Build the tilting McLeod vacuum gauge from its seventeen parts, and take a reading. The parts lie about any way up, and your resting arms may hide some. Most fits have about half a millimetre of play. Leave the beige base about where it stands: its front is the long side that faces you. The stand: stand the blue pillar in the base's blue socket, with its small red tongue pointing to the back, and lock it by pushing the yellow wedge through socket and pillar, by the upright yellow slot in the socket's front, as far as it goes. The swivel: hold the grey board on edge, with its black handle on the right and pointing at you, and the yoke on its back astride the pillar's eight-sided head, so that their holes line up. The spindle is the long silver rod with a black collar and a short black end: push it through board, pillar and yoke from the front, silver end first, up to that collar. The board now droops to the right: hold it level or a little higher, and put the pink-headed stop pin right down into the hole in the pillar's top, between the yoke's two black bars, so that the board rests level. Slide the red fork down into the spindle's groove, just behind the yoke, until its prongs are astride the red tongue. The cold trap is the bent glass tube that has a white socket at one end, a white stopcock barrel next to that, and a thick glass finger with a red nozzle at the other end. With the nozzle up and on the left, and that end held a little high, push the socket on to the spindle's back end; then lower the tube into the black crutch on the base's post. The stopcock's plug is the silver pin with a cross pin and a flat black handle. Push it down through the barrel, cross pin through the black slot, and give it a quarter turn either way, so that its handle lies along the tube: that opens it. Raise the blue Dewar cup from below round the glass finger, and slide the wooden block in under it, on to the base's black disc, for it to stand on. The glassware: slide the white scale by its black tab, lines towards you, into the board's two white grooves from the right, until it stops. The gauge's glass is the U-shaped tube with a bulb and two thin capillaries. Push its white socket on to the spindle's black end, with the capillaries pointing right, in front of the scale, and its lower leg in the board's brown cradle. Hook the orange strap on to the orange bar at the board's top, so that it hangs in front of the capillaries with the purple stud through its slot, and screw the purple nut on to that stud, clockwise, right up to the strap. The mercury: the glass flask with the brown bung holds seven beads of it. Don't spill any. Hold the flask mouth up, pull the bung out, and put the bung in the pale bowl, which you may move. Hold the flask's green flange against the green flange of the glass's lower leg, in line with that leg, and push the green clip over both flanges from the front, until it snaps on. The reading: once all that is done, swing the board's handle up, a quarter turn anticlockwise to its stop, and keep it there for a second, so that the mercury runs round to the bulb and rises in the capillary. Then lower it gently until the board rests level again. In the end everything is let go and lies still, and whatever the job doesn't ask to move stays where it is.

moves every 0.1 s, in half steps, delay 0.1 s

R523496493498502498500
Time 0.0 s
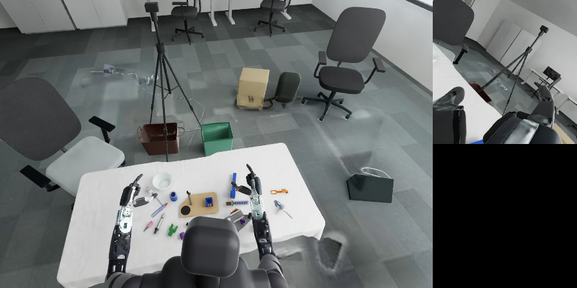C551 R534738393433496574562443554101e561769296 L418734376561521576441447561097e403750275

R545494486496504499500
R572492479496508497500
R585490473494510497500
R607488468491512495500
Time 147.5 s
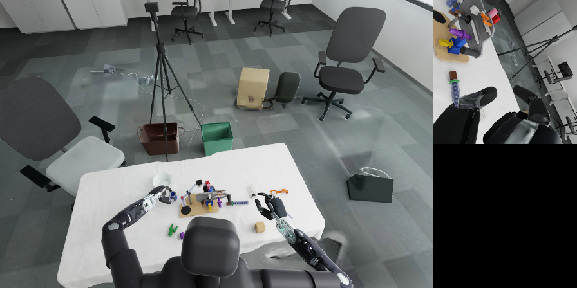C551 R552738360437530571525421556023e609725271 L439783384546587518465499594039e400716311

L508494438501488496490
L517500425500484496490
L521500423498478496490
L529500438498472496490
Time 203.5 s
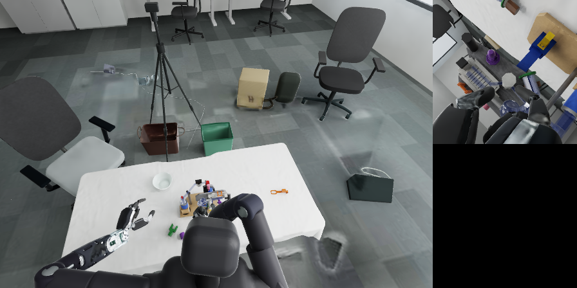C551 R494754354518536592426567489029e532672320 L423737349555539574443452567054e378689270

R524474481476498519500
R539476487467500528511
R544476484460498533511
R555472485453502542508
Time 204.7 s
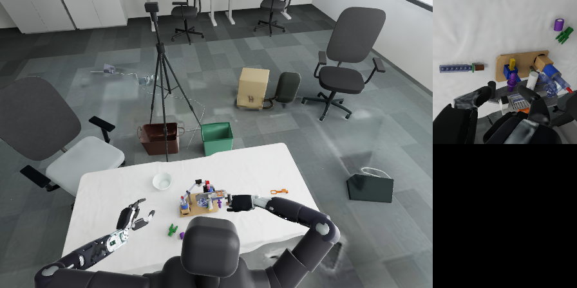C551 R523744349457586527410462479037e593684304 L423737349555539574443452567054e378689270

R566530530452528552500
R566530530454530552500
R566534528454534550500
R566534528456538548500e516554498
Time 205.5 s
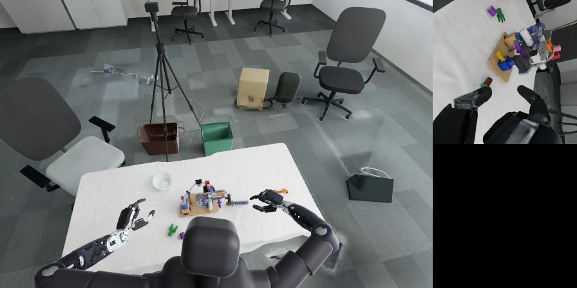C551 R550755361413545517469421553037e600704304 L423737349555539574443452567054e378689270

R566532526463550539500e514540482
R564532524464554537500e517540476
R567532524466558536500
R565532524468558532500
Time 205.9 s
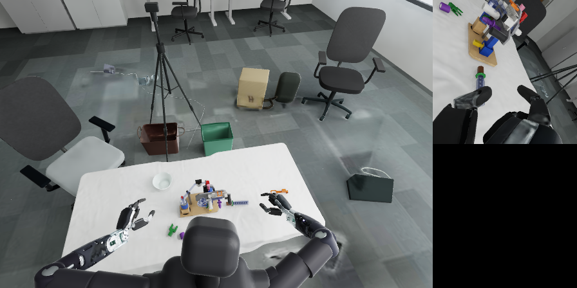C551 R563761368413527542517436575037e602710301 L423737349555539574443452567054e378689270

R566530526467558528500
R564530524469560524500e513518474
R562528525470562522500e513518472
R565530522470566520500
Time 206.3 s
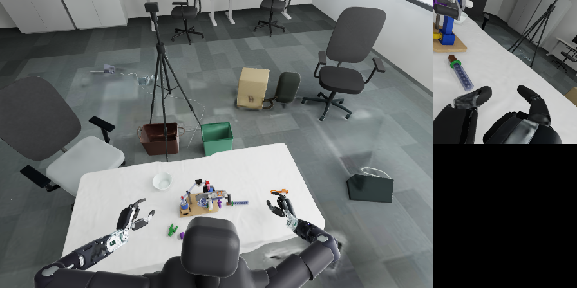C551 R577767374434524571560460569037e603713299 L423737349555539574443452567054e378689270

R564528524472566518500
R562524527473566513500
R558524529475566509500
R550522526479558507500
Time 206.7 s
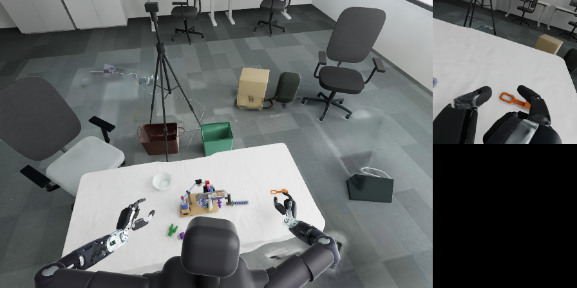C551 R591773379473536589591480536037e604716297 L423737349555539574443452567054e378689270

R550518528479546509500e505586459
R528512511490532501500e497652412
R539518503490538499500e470688405
R566522500486552498500e443696416
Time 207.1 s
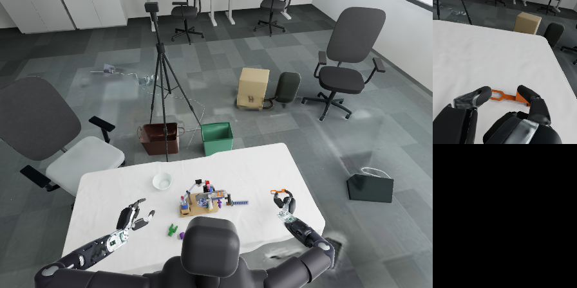C551 R592775385489544589597485519037e603727294 L423737349555539574443452567054e378689270

R583518490486550498500e449652432
R588520477488542500500e461602446
R563520474492528501500e478552467
R519510488498508502500
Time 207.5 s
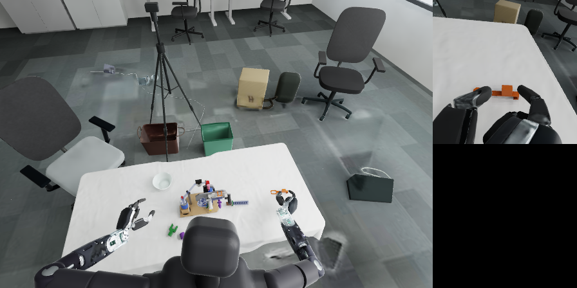C551 R600777385507549587599484501037e597747286 L423737349555539574443452567054e378689270

hold
hold
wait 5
R502514514
R501528526
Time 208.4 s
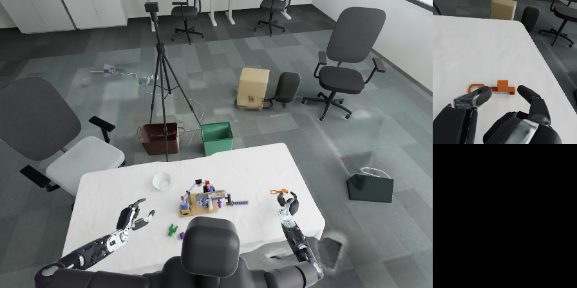C551 R602778385509549587599485499037e596749286 L423737349555539574443452567054e378689270

R500538534
R501540538e456534538
R500534532e456532532
R497532525
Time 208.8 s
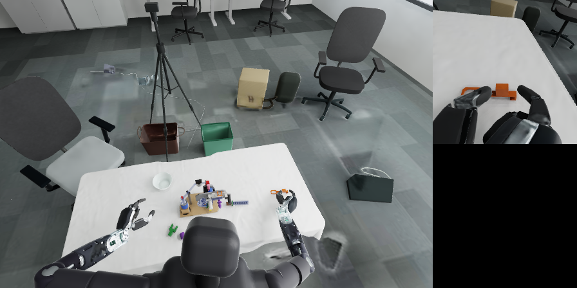C551 R603785391508549587599484500037e590753292 L423737349555539574443452567054e378689270

R500522520
R498518518
R500514514
R497512510
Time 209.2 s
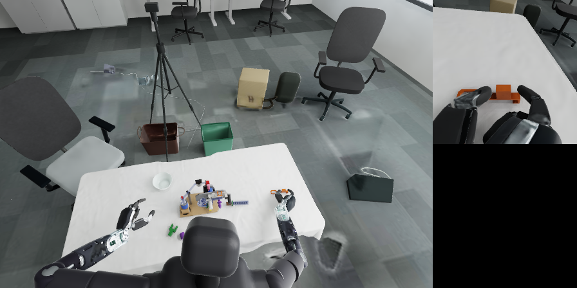C551 R603789395509549587599485499037e586755296 L423737349555539574443452567054e378689270

R499508506500502500460e485510506
R498504502500500500460e488510501
R498504500500500502484
R500502498500500500484
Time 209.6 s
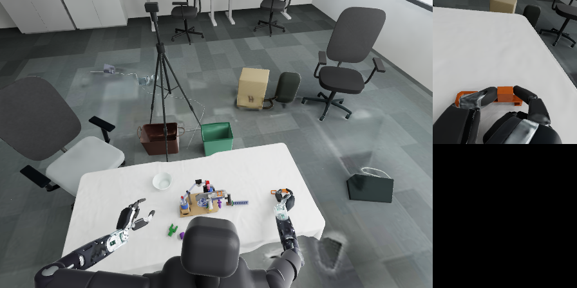C551 R603790396509549587599485499021e584756298 L423737349555539574443452567054e378689270

R498502498500500500484
hold
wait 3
R500484500
R500468500
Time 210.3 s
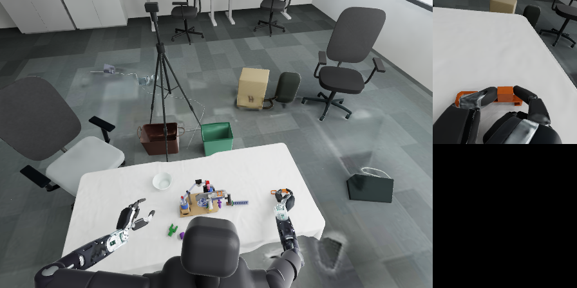C551 R602790396509549587599485499021e584756297 L423737349555539574443452567054e378689270

R493460493506496497490
R484466482509492495490
R465472464513484488490e509520446
R452474452518478484490e506524435
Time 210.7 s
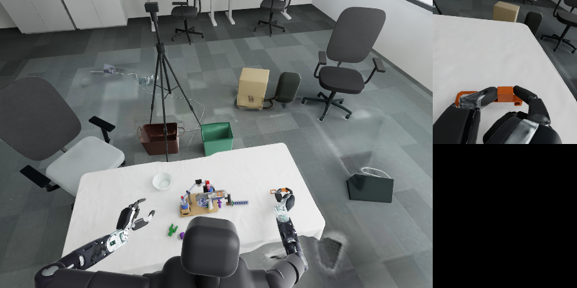C551 R599783393506545589598481503021e587756292 L423737349555539574443452567054e378689270

R436476436524472483490
R425470429530466478490
R412468422533462472490
R403466417534458469490e502506423
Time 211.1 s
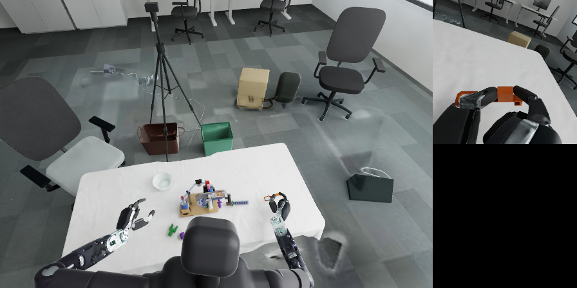C551 R585776381491526596592465518021e589758277 L423737349555539574443452567054e378689270

R397462420534456469490e494510432
R398462424535456471490
R393458433538454469490
R390458439540452469490e491506479
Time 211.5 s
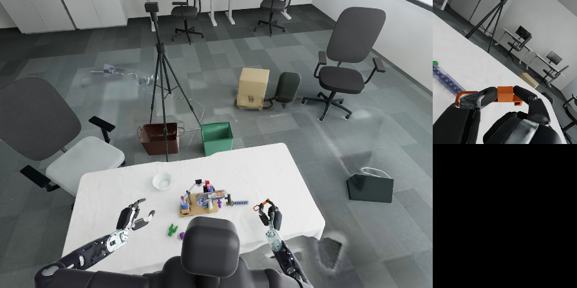C551 R563768365464505593572438532021e590759266 L423737349555539574443452567054e378689270

R385456452540450469490e479520493
R384454460540452469490
R381450468542452467490
R380450477542452468490e480518549
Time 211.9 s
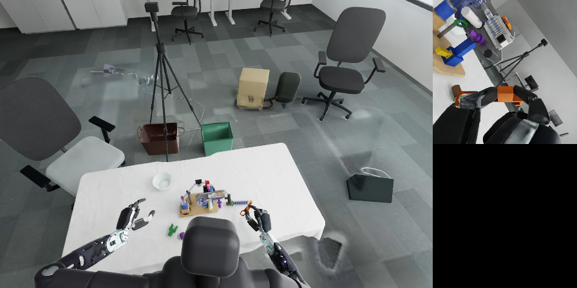C551 R539759355433493574542414530021e588760267 L423737349555539574443452567054e378689270

R393452485539456471490e472522552
R406456492533462476490
R423464494528468480490
R437472498522474483490
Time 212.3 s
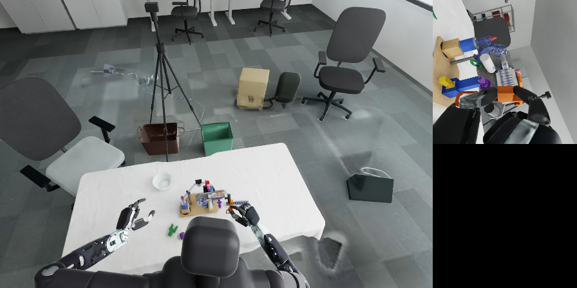C551 R518751352413493548516402515021e585763277 L423737349555539574443452567054e378689270

R454480500517482488490
R464482499515486490490e482504531
R480490499507492495490
R494494503
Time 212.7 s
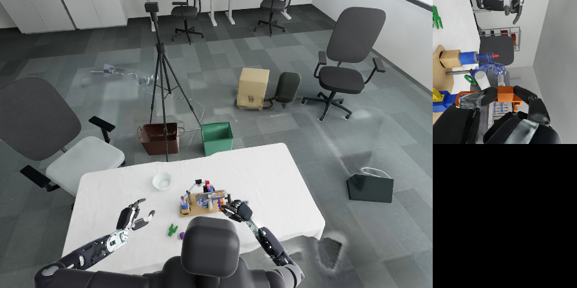C551 R509747351407496537506400506021e582763284 L423737349555539574443452567054e378689270

hold
hold
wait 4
R502502498502500500490
R501504494506498499490
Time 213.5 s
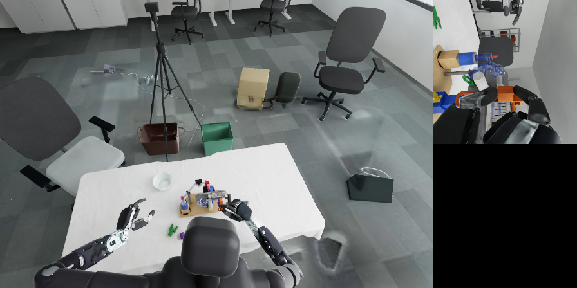C551 R508747351407496536506400505021e581763285 L423737349555539574443452567054e378689270

R502504498
R500502504
R499500508
R497498510e486508504
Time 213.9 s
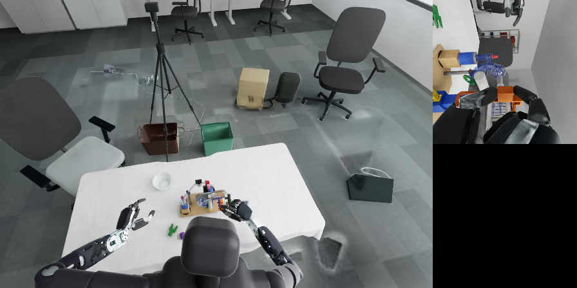C551 R509748351407496535506400503021e581763285 L423737349555539574443452567054e378689270

R499498506e486510500
R499498506
R499500508
R499500506
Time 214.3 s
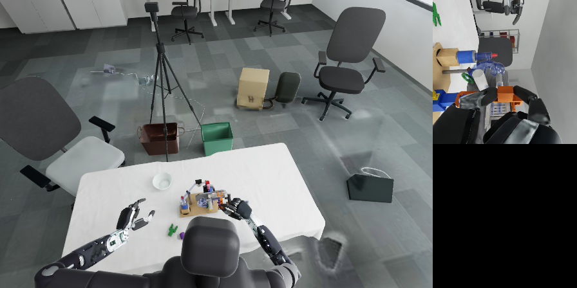C551 R508747353406495535506400503021e579764286 L423737349555539574443452567055e378689270

R499500506
R497498508
R499498506
R499498506
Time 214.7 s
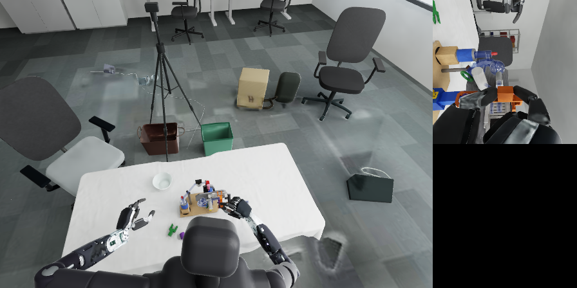C551 R508747354406496535506400503021e579764287 L423737349555539574443452567055e378689270

R499500508
R499498506
R499498508
R497498510
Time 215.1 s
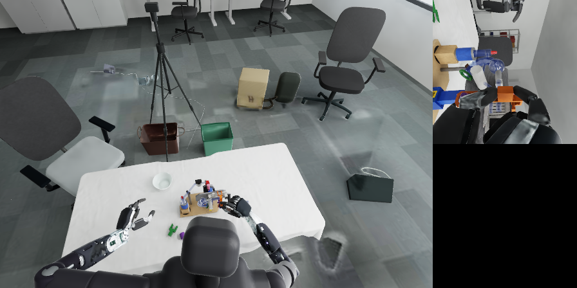C551 R508747356406496535506400503021e578764288 L423737349555539574443452567055e378689270

R497500506
R499500504
R499500506
R499500508
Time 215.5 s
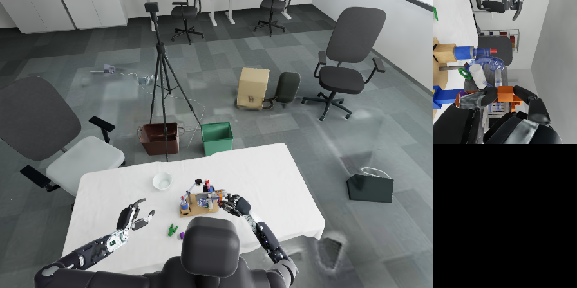C551 R508747357406495535506400502021e577764290 L423737349555539574443452567055e378689270

R499500508
R497500508500502502490
R497500508
R499498504
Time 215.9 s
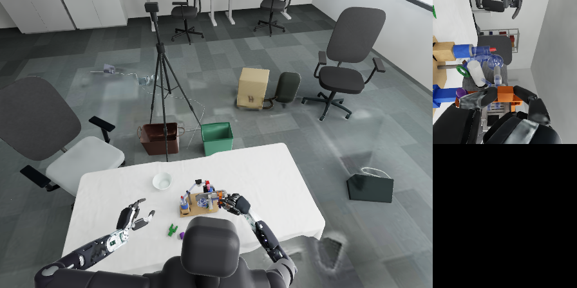C551 R507747359407495535506400503021e577764291 L423737349555539574443452567055e378689270

hold
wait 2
R500500500502500498490
R500502500
R500506498
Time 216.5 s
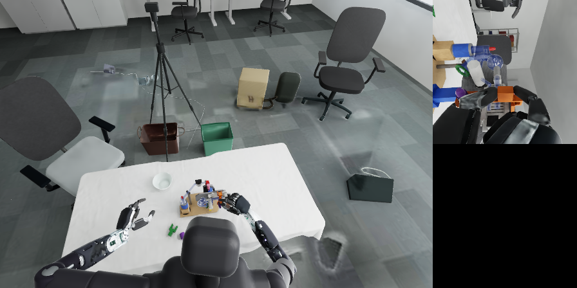C551 R507746359407495536506400502021e576764291 L423737349555539574443452567055e378689270

R500508498
R500510498
R500510498
R498510498
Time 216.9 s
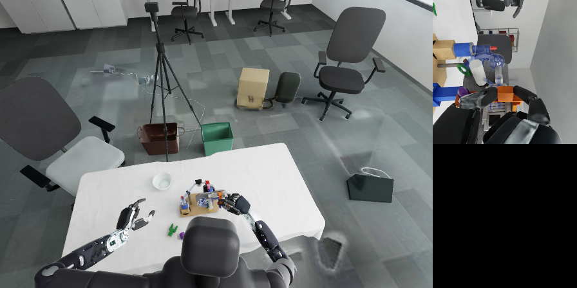C551 R507747359407495536506400501021e576765291 L423737349555539574443452567055e378689270

R498510498
R498506498
R498504498
hold
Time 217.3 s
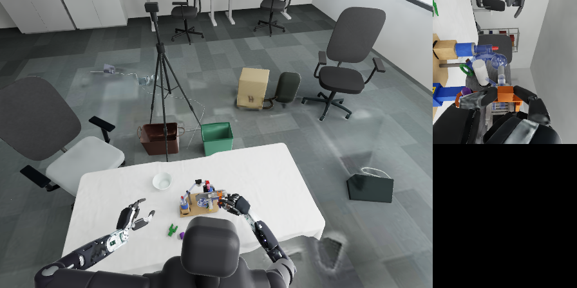C551 R507749359407495536506400501021e576765291 L423737349555539574443452567055e378689270

hold
R500502498500498498523
R500502498500498500523
R500500500500500500518
R500500500500500500506
R500500500500498500505
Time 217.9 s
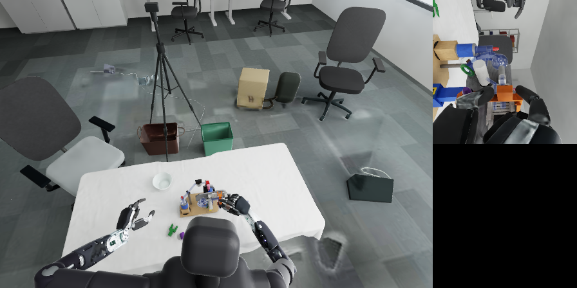C551 R507749359407495535506400502031e576765291 L423737349555539574443452567055e378689270

hold
hold
R515500494
R533500488
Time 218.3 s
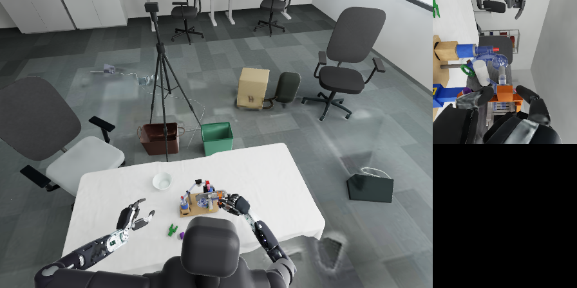C551 R508749358406495535506400502032e577764290 L423737349555539574443452567055e378689270

R544502482502502498500
R544502480
R519502477509504489500
R495500474514506482500
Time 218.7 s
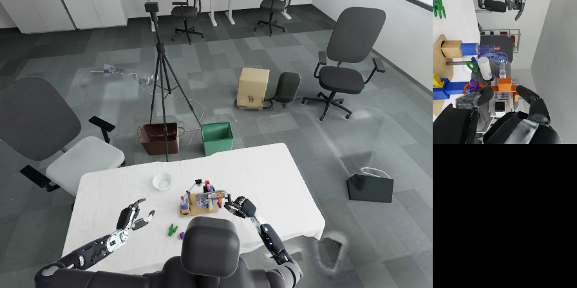C551 R515749355407497536503400500032e582763286 L423737349555539574443452567055e378689270

R472502467521506475513
R459506463526508468513
R442518457533512460509
R433532450536514453505
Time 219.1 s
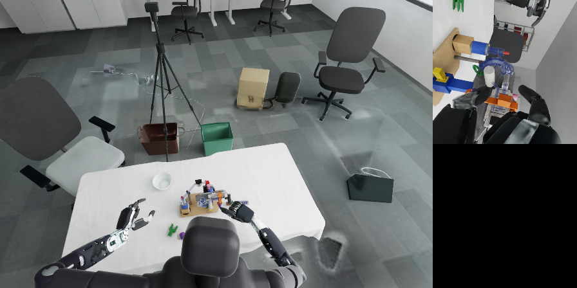C551 R508751349410509543482403483041e583762283 L423737349555539574443452567055e378689270

R424550443540514451500
R418562438544514448500
R413566436544514446500
R413564436544516446500
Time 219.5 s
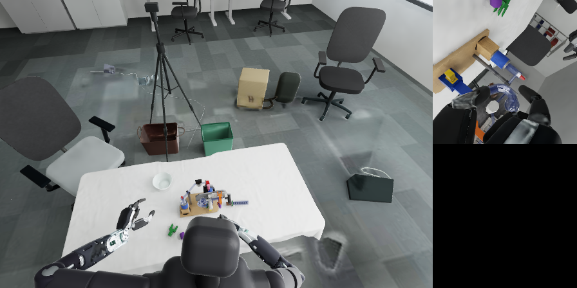C551 R492762337424527559444427460041e581764282 L423737349555539574443452567055e378689270

R414562438544514448500
R414562438542514448500
R423558445536514453500
R429552448533510460500
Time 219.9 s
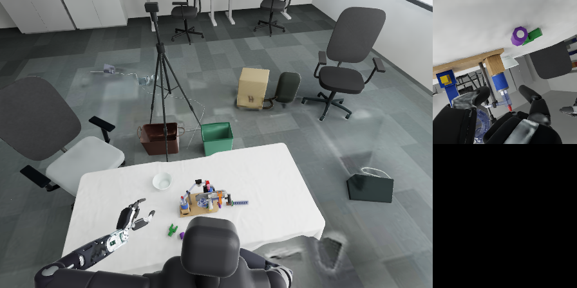C551 R476776326445531578417470453041e572769284 L423737349555539574443452567055e378689270

R445544461528508466500e443508541
R454536468523506471500e448502549
R474516485514502484500
R489504493503500496500
